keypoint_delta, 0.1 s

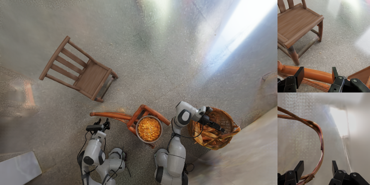R 567 1116 -146, 85 -7 -53, -5 -100 4, 60. L -309 1210 -80, 7 74 67, 99 -15 6, 59. Camera 1722, -2 99 11, 100 2 0

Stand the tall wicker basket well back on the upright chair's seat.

R499490504502490500498499499 L500500500505500500496501500
